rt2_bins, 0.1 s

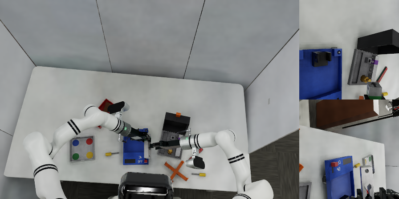R 286 -38 177, -3 80 -60, -2 60 80, 38. L 318 5 159, -8 -60 -80, 5 -80 60, 22. Camera 53 -22 1323, 37 2 -93, 6 -100 0

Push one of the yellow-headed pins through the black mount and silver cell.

0 126 116 128 126 135 119 151 127 129 128 131 130 135 218
